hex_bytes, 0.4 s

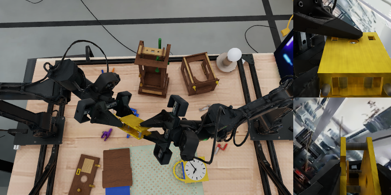R -27 544 158, -86 -49 -13, 27 -66 71, 24. L -73 554 186, 76 -16 -63, -53 -70 -47, 52. Camera 1009, -3 91 41, 100 4 0

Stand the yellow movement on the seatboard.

7FB7FB8008057FC807FFF8017FC7FD7FB803805287
